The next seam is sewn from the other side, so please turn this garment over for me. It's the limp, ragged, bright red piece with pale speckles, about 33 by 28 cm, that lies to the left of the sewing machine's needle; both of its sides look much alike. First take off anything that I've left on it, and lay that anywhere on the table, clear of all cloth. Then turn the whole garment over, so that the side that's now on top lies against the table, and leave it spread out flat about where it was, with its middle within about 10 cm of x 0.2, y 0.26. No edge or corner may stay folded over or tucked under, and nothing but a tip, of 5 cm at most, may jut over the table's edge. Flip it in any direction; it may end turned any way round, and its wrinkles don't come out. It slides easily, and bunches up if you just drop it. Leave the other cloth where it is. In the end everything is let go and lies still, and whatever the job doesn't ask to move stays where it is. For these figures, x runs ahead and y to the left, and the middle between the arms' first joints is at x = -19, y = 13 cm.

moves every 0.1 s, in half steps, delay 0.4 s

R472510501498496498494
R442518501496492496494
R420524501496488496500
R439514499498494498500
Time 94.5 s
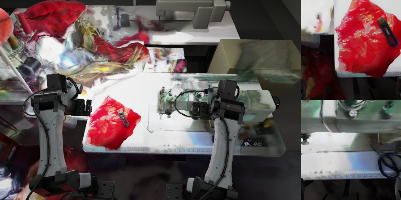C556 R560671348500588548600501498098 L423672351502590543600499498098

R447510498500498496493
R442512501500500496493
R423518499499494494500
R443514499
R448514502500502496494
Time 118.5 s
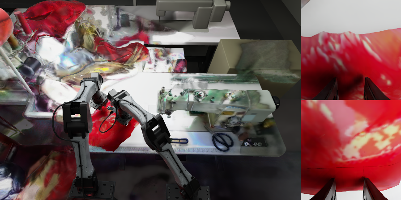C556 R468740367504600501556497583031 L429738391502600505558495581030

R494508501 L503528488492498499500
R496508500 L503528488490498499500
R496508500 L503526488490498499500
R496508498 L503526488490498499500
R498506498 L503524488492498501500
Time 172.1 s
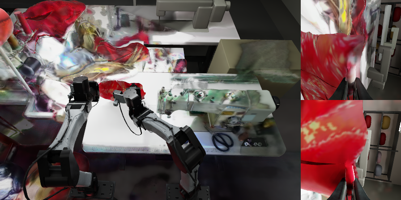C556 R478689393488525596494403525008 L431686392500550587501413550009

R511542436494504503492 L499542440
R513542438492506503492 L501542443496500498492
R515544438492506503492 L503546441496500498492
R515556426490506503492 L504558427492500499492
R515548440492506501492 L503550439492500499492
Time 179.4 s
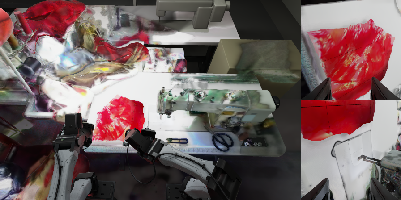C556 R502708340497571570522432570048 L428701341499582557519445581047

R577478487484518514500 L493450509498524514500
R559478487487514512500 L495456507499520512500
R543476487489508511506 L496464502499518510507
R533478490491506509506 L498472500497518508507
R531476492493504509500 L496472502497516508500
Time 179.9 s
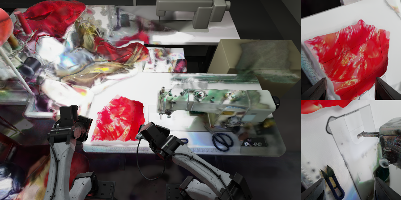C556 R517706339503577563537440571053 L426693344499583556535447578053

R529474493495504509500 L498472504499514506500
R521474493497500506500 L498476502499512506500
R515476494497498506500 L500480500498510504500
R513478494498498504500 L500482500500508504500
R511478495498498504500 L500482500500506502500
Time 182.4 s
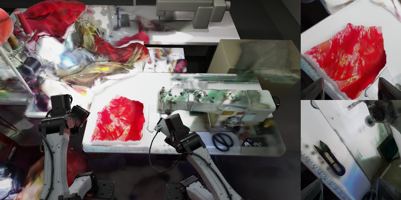C556 R530701338503582557551450570059 L425684346501583556550451571059

hold
hold
hold
hold
hold
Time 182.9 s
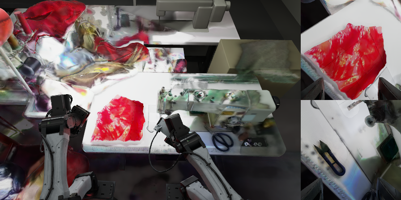C556 R530701338503582557551450570059 L425684346501583556550451571059

done
